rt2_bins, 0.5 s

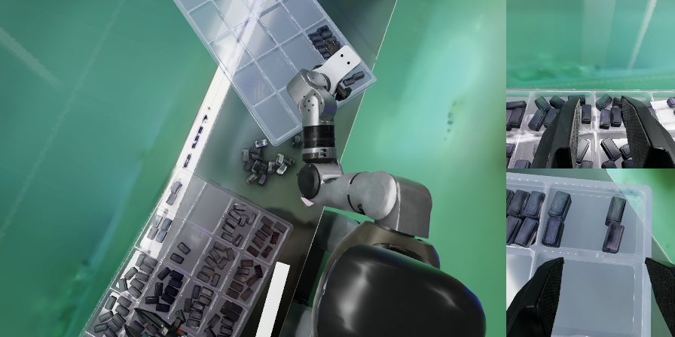R 130 -430 50, -35 -59 -72, -86 50 0, 60. L 331 189 120, 94 -16 -30, -16 -99 4, 29. Camera 169 2 881, 8 -20 -98, -93 -36 0

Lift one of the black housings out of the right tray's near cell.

0 119 124 126 128 129 119 70 128 128 128 128 128 128 167
